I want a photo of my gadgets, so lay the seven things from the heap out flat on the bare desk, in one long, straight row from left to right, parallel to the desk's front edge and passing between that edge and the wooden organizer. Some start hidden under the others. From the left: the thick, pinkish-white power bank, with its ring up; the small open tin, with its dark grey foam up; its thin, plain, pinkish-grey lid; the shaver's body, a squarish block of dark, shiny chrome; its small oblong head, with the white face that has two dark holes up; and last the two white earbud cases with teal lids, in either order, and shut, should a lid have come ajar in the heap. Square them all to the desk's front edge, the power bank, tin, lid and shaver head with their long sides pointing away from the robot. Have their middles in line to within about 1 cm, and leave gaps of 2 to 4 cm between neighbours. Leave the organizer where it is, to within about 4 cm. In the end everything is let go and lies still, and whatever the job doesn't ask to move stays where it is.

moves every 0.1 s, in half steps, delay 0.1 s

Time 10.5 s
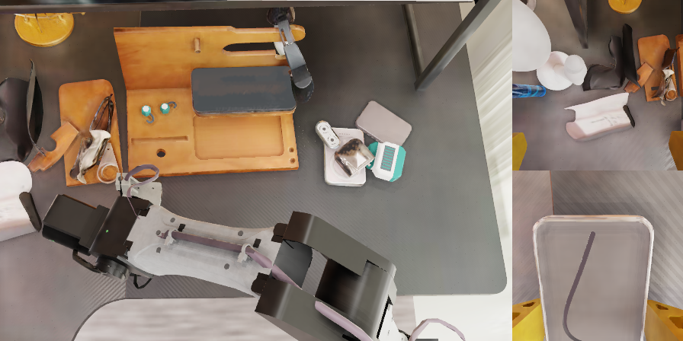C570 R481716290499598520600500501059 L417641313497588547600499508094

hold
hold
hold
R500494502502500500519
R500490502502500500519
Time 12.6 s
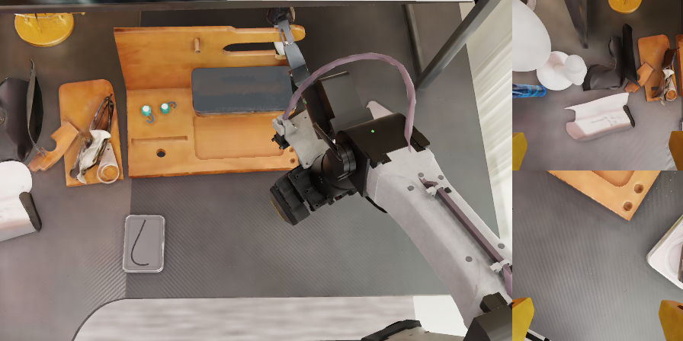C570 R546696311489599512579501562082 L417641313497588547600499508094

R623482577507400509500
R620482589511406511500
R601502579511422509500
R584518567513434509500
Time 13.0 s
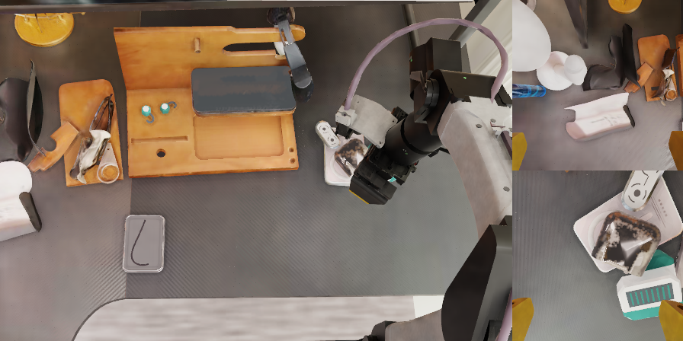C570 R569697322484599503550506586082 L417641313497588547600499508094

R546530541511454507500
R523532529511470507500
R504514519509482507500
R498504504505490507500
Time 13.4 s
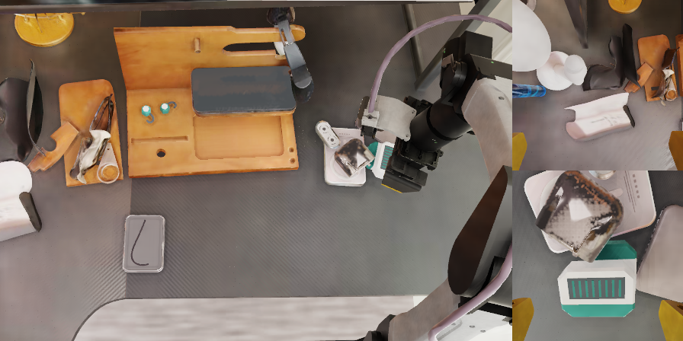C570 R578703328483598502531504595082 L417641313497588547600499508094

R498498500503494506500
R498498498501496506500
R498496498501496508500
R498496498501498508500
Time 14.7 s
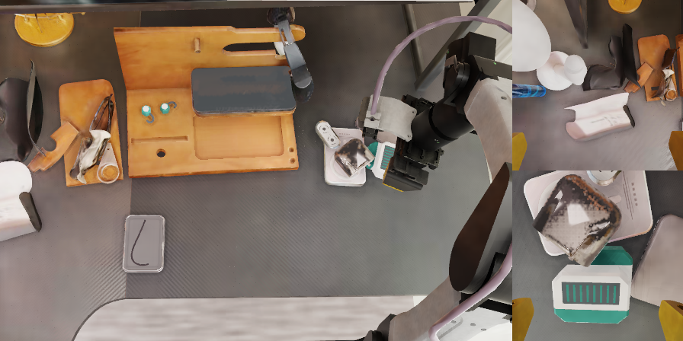C570 R578703329479598503527503596082 L417641313497588547600499508094

R501532492
R500530500
R500524502
R500524502
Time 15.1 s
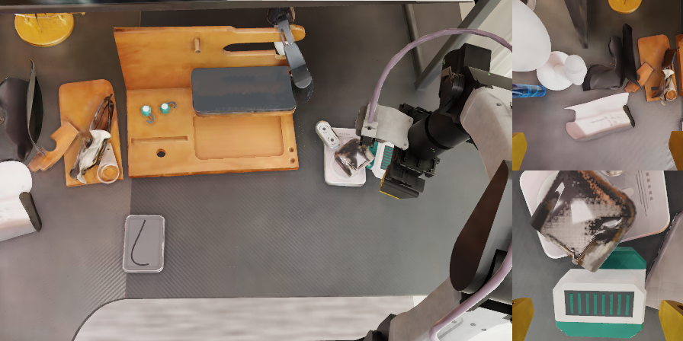C570 R578707327479598503528503596082 L417641313497588547600499508094

R500518500
R500512502
R500506502500502500495
R502506504500502500495
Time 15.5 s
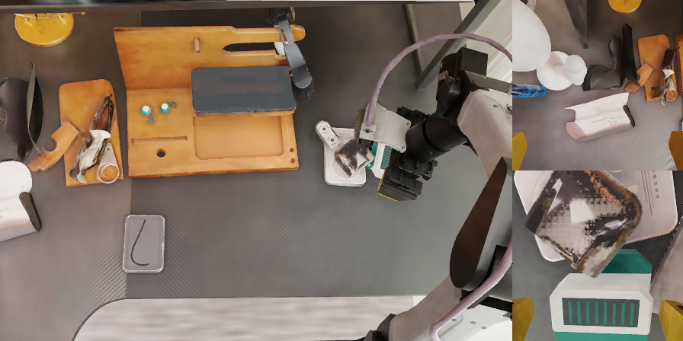C570 R578710327479598503528503596081 L417641313497588547600499508094

R502506504500502500490
R502506504500500498490
R500504502500500500490
R500502502500500500490
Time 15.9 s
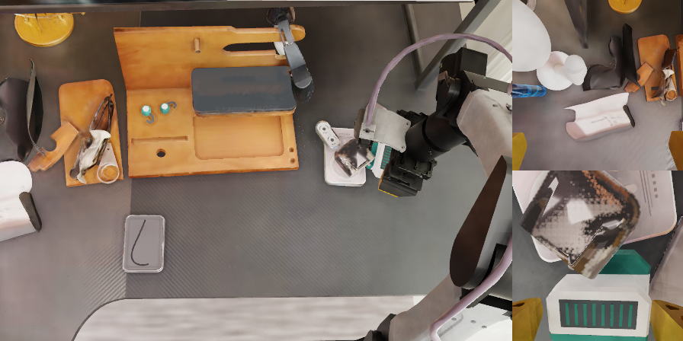C570 R578710327479598503528503596068 L417641313497588547600499508094

R500502500500500500490
R500502500500500500490
R500502500498500500490
R500502500498500500495
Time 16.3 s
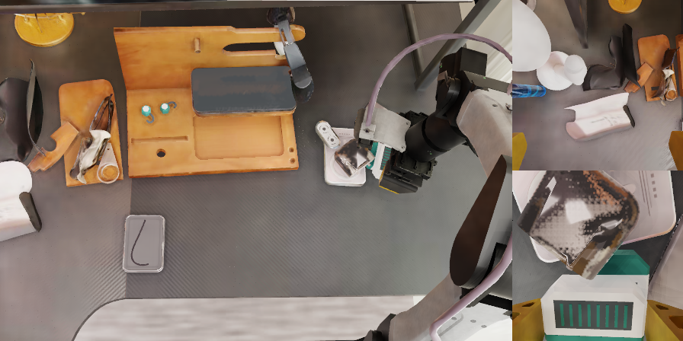C570 R578710328479598503528503596059 L417641313497588547600499508094

R500502500500500500495
R505480511500500500495
R508460521498500500505
R505438515
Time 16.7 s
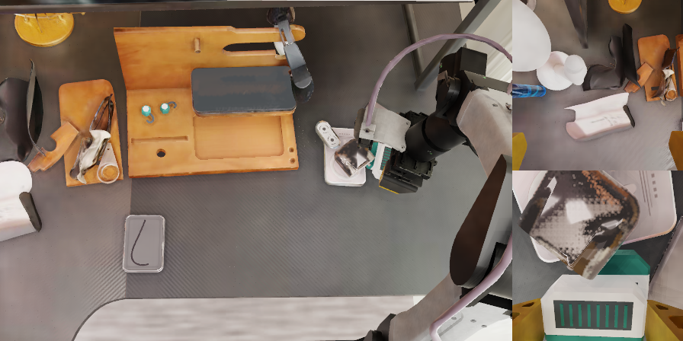C570 R578710327479598501528505596059 L417641313497588547600499508094

R501424508508500497500
R501438506510500497500
R503446512515500495500
R504454519515500495500
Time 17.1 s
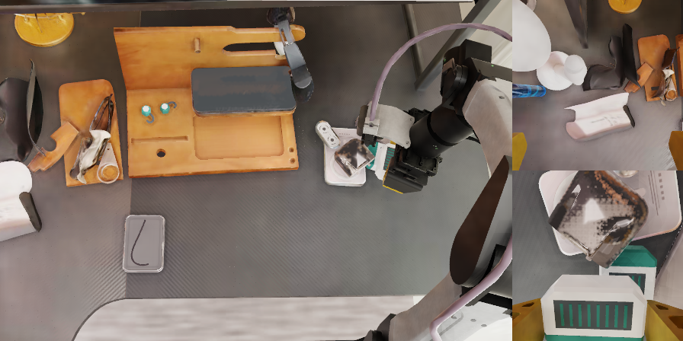C570 R578705326478597497527509596059 L417641313497588547600499508094

R504458519513502495500
R504460519513502495500
R504460519513500495500
R505466515512500497500
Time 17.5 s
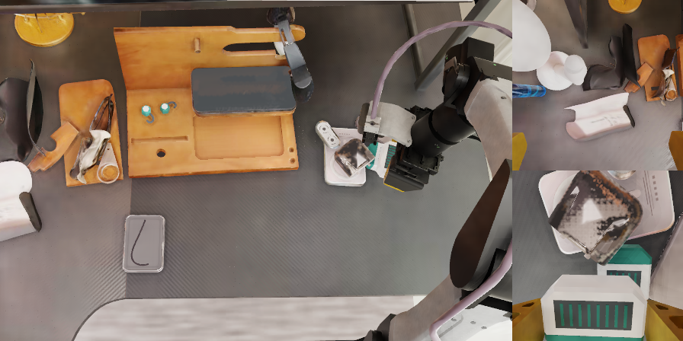C570 R578704326478597498528508596059 L417641313497588547600499508094

R503478508508500497500
R500492502
hold
hold
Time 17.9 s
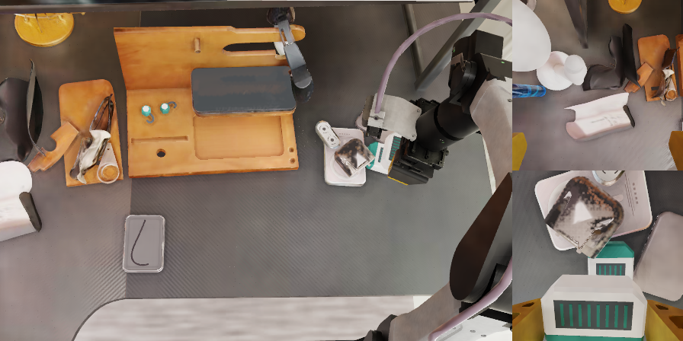C570 R578700328479598504528502596059 L417641313497588547600499508094

hold
R492500483498514500500
R482500464500528500500
R466500434498558502500
R455508413496582504500
R453512411494602503500
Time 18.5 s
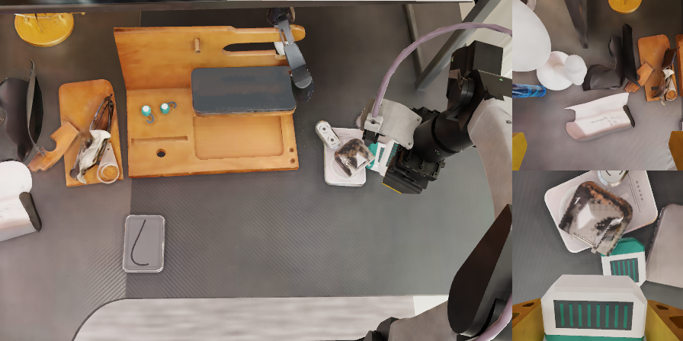C570 R575698323481598510543500590059 L417641313497588547600499508094

R459516413491612505500
R462522416491618505500
R467526414491622505500
R467540412491620505500
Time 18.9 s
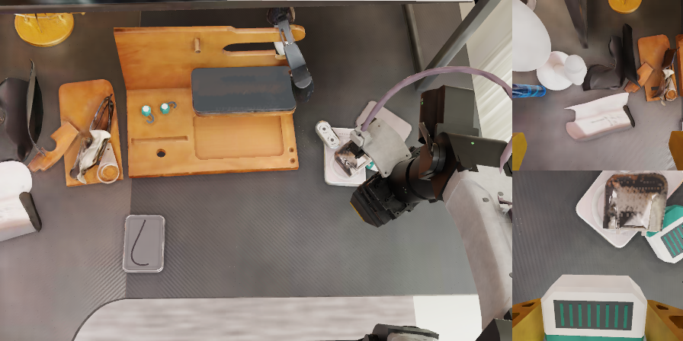C570 R567697310487597519581499558059 L417641313497588547600499508094

R469552414492618503500
R483574434492590501500
R495588455492564499500
R507584473492540497500
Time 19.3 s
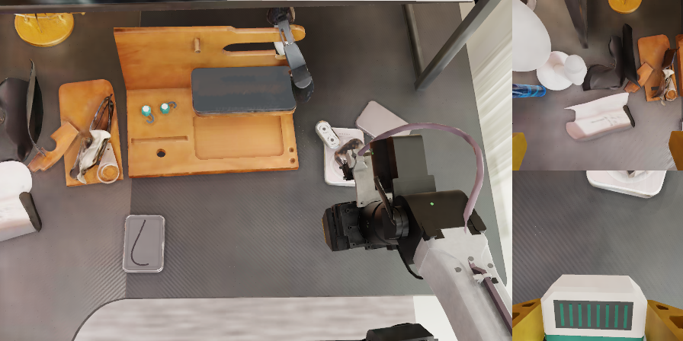C570 R560702299494597523599503515059 L417641313497588547600499508094

R509576475490522497500
R510562477490512497500
R508554477490504495500
R508540479490502495500
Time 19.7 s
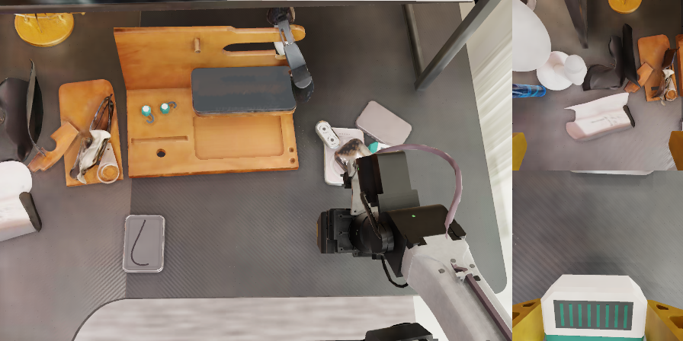C570 R560711299496597524600504503059 L417641313497588547600499508094

R508532481490502495500
R508528481490500495500
R508528481490500495500
R508526481492500495500
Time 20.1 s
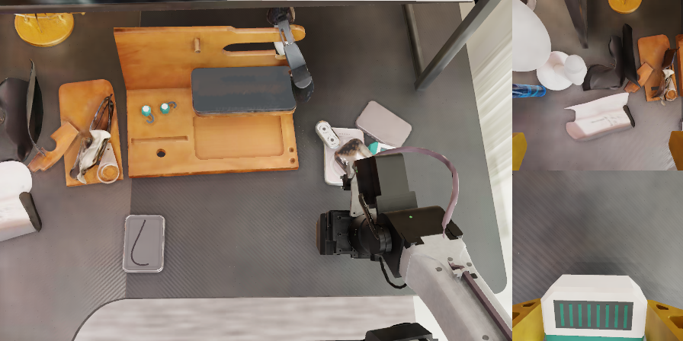C570 R560712298496597523600504502059 L417641313497588547600499508094

R508526481492500495500
R506520484492500497500
R503512492
R502506496
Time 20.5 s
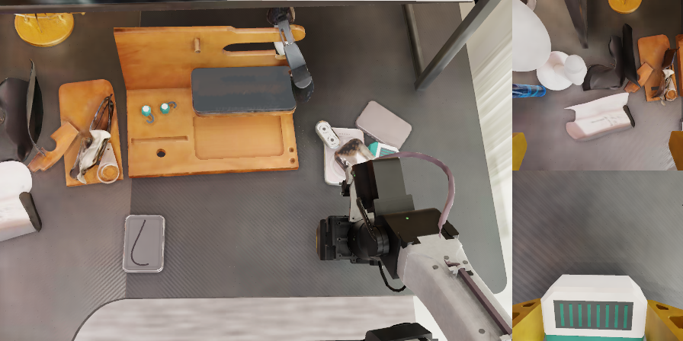C570 R561715296498598520600502502059 L417641313497588547600499508094

hold
hold
hold
hold
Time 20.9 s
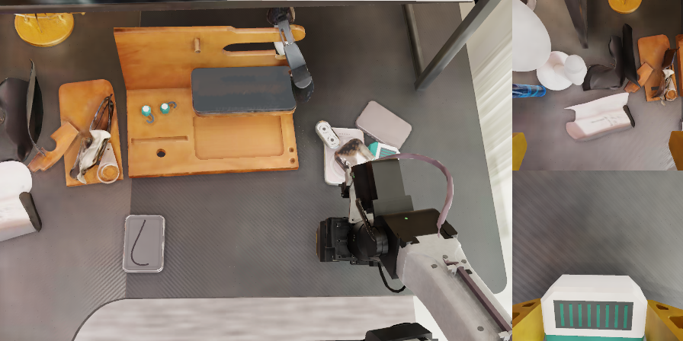C570 R561715296498598519600502502059 L417641313497588547600499508094

R500494502500498500514
R498490500500500500511
R497466512502498500505
R496442524
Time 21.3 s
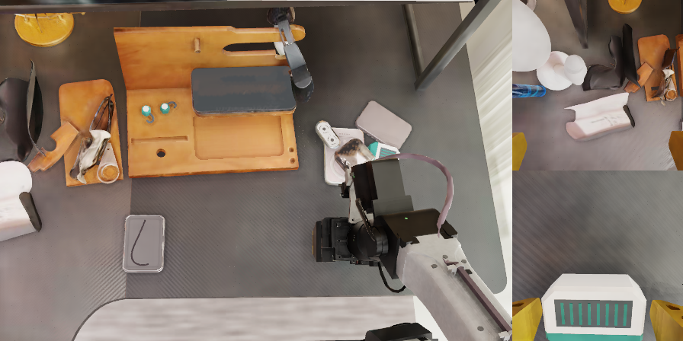C570 R561715295498598518600502502070 L417641313497588547600499508094

R495412530508498501508
R497394528512496501509
R500404560518474498505
R499416606527454495500
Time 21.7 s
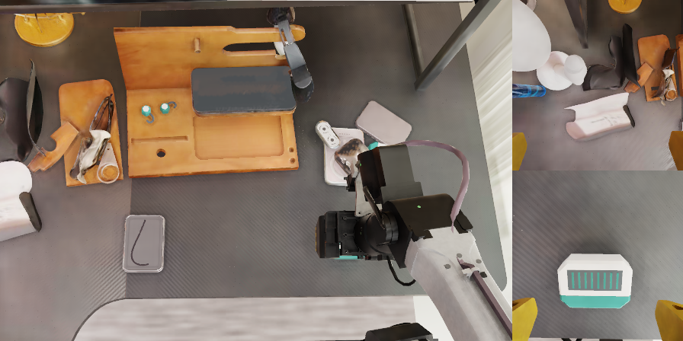C570 R561705296498599517600501503078 L417641313497588547600499508094

R502440641531426491500
R502460655533406491500
R502488637527410493500
R498510616522420496500
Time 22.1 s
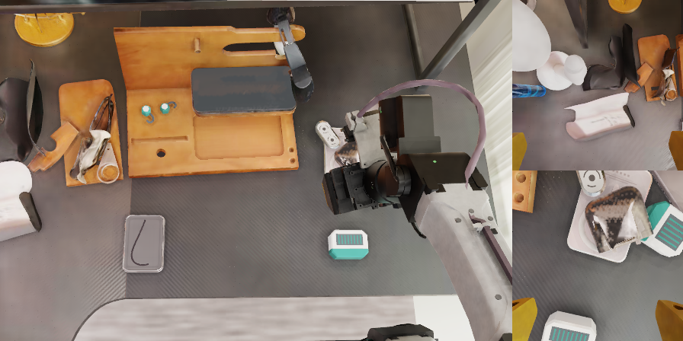C570 R563698318495595532594494533078 L417641313497588547600499508094

R494526574514446499500
R494532544508466501500
R492514523504480504500
R493508507500490504500
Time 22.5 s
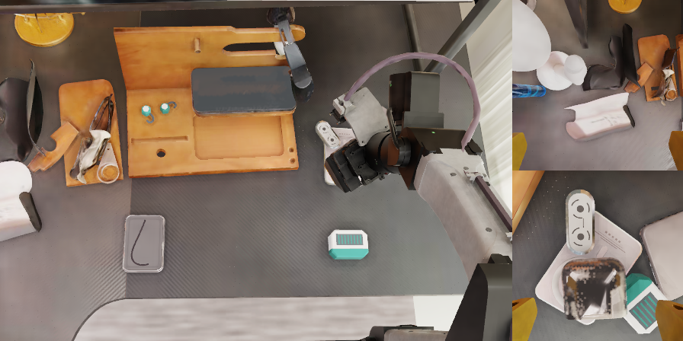C570 R563703330489592536583488555078 L417641313497588547600499508094

R494502501499494506500
R494498503499496506500
R494498503499496506500
R496498504
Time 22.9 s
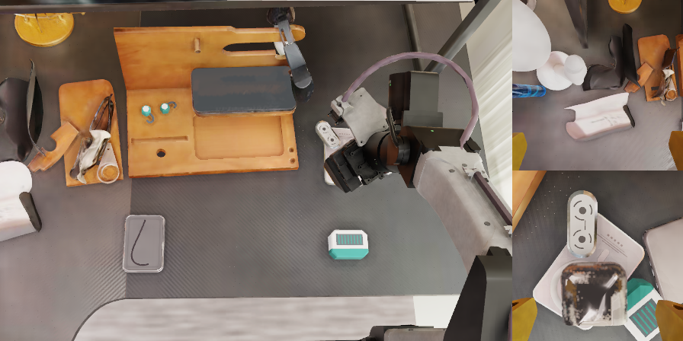C570 R563704330488593536581488558078 L417641313497588547600499508094

R496498504
R496496504
R498496504
R500494504
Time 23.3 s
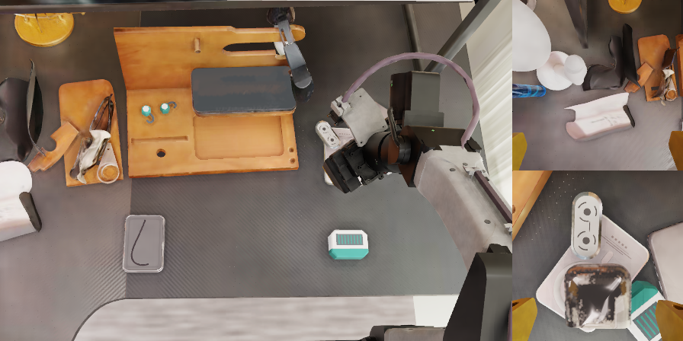C570 R563704330485592535580490559078 L417641313497588547600499508094

R502496504
R502496504
R502496504
R504510504499500494500
R506526503493500489500
R506536501493500489500
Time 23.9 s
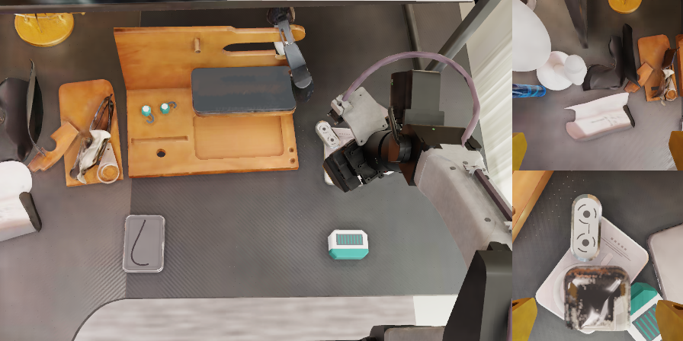C570 R563704330485592535580491559078 L417641313497588547600499508094

R508534503497500490500
R508526503501500492500
R505526494501498494500
R503522488499498494500
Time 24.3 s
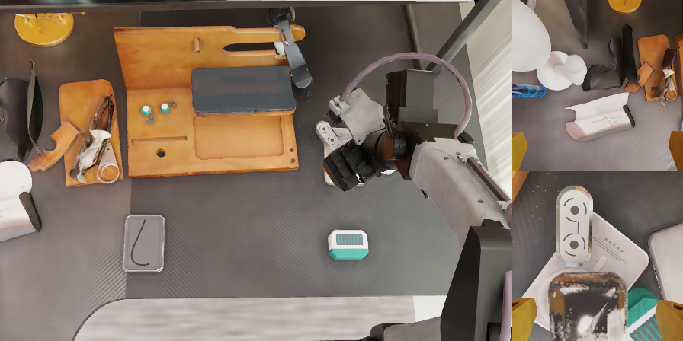C570 R564708332488593534581489558078 L417641313497588547600499508094

R502522482494498495500
R502522480494500495495
R502522480494500495495
R502522480494500495490
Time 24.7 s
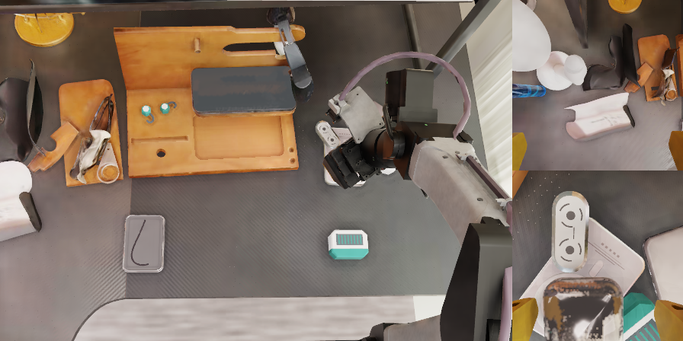C570 R564709333488593535580488559075 L417641313497588547600499508094

R502522480494500495490
R502516484494500495490
R501510490496500498490
R498504496498500498490
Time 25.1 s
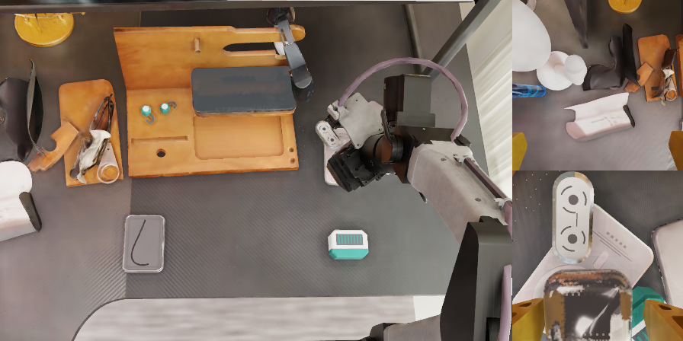C570 R564711331490594533580488559060 L417641313497588547600499508094

R500504496500500500490
R500502498500500500490
R498502498500500500495
R498502496498500500495
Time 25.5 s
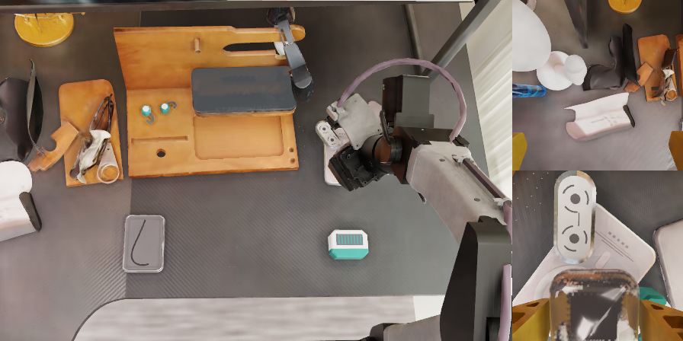C570 R564711331490594533580488559054 L417641313497588547600499508094

R500482502498500500495
R499460510500500500505
R506438497
R513418491506500501500
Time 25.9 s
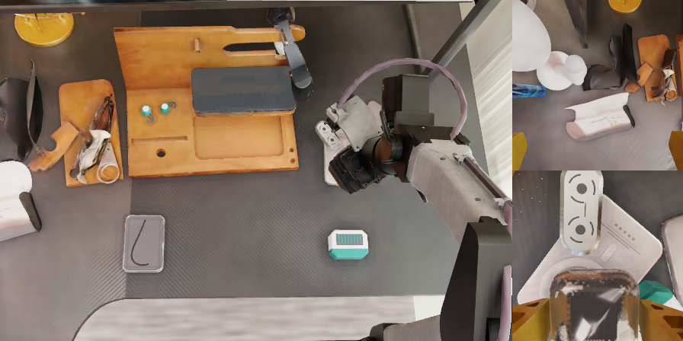C570 R564711329490595530580490559054 L417641313497588547600499508094

R513420507514500501500
R509430529520500502500
R507450533518500502500
R503458526514500501500
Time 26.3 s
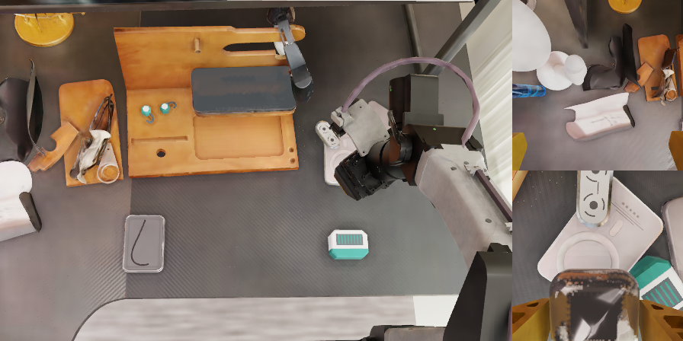C570 R565706324491596526579491560054 L417641313497588547600499508094

R503458526514500501500
R503458526514502501500
R504464524512502503500
R500476516508500503500
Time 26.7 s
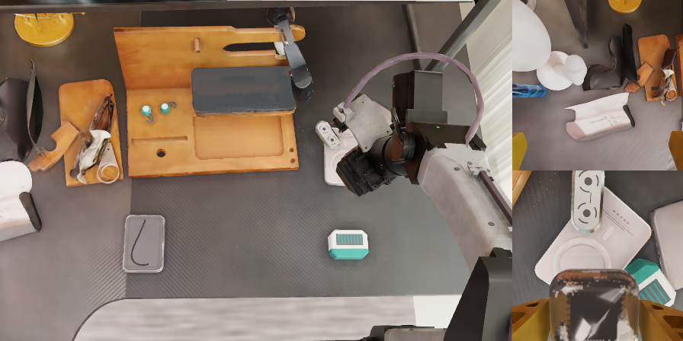C570 R566703327491595530579489560054 L417641313497588547600499508094

R499490506
hold
hold
hold
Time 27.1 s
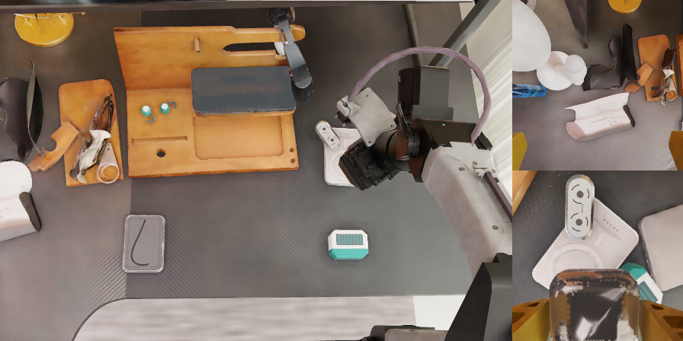C570 R566701328490594532580488560054 L417641313497588547600499508094

hold
hold
hold
R486498484500506500500
R471498469500510502500
